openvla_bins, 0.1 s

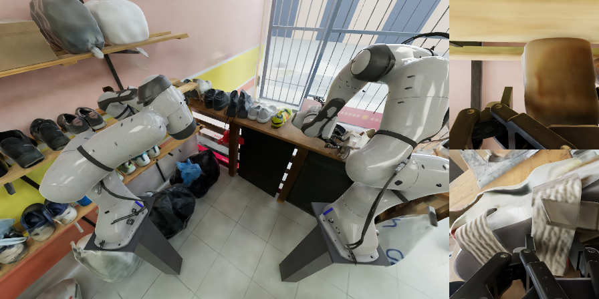R 720 -32 972, 88 47 3, -46 88 -11, 41. L -647 -274 980, -78 -12 62, -56 59 -59, 89. Camera 716, -2 -72 -69

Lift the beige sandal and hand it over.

127 126 129 128 127 127 5 129 128 127 128 128 128 254
